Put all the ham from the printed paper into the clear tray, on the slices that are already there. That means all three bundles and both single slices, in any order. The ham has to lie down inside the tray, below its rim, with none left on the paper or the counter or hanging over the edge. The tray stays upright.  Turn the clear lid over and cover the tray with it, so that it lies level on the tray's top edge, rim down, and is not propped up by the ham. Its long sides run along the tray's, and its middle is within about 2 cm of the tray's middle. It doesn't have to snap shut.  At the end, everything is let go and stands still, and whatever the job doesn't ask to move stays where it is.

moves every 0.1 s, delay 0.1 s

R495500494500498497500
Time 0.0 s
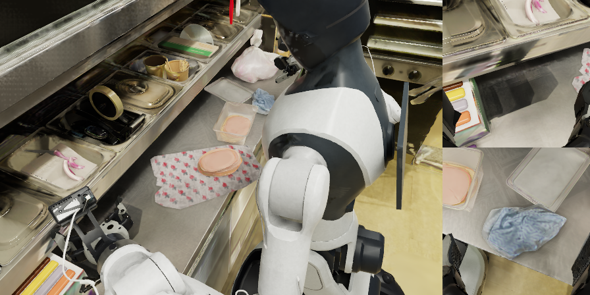C544 R550674535418558507509500600120e641676476 L432640344436527572574495567121e524680304

R491500488501495493500
R480501474502489486500e516463531
R472502464503485480500e513449549
R469505456503482477500
R468505455503483478500
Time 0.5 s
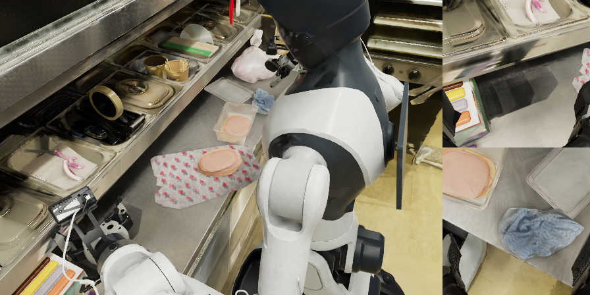C544 R542674524432574497494498600120e643663490 L432640344436527572574495567121e524680304

R468506455503484481500
R469507454503485484500
R470509452503488486500
R470511449502489488500
R472515447501491491500
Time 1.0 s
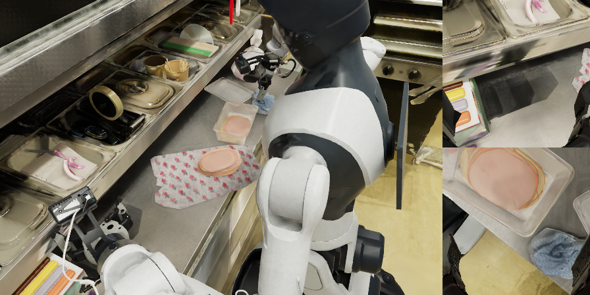C544 R524677499460591487469500595120e623640519 L432640344436527572574495567121e524680304

R473517448501493494500
R474519447501495497500
R475519447501496498500
R477520445501496498500
R476520446501497498500e424468498
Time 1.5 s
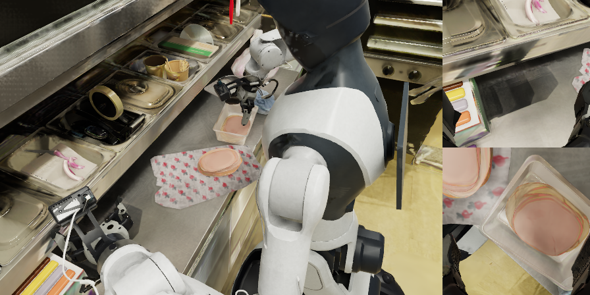C544 R510685476464592486464500593120e596623529 L432640344436527572574495567121e524680304

R475520447500497499500e423474490
R475520449501497499500
R477519451501497499500
R477517452500497499500
R484512465
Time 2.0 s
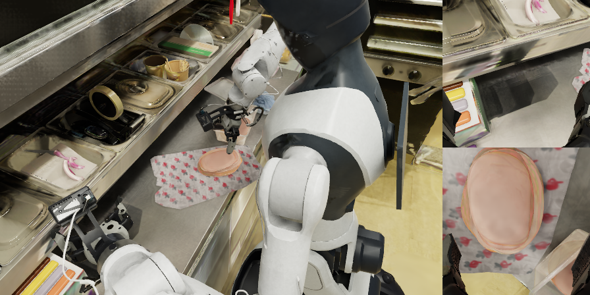C544 R496694448466593485460500592120e560614523 L432640344436527572574495567121e524680304

R490508477
R495504490e488494491
R498502496e496493495
hold
hold
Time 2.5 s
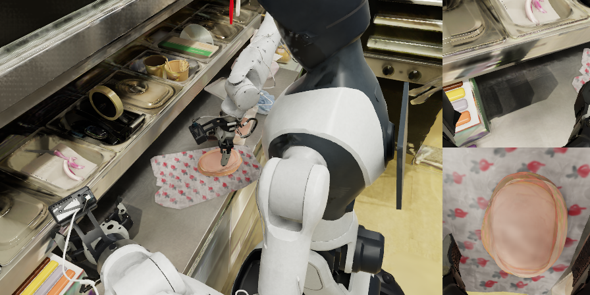C544 R494696442467593485460501592120e549614518 L432640344436527572574495567121e524680304

hold
R502505503501501497495
R504511505503502494495
R507517508504504490487
R509522509505505488490
R505518506503503492493e489497491
